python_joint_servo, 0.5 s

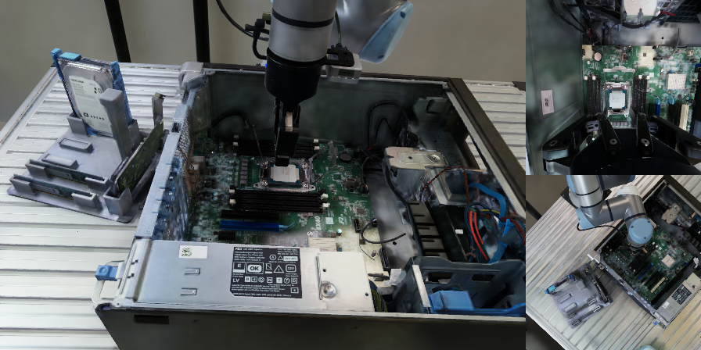R joints 58 -107 145 -131 -91 61, 314 -43 80, 1 0 -100, 100 -4 1, 49. Camera 762 -104 473, -70 5 -71, 2 100 6
arm.servo_j([1.017, -1.861, 2.539, -2.279, -1.587, 1.061])
arm.gripper.move(0.049)

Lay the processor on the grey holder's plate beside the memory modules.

arm.servo_j([1.012, -1.788, 2.579, -2.388, -1.587, 1.055])
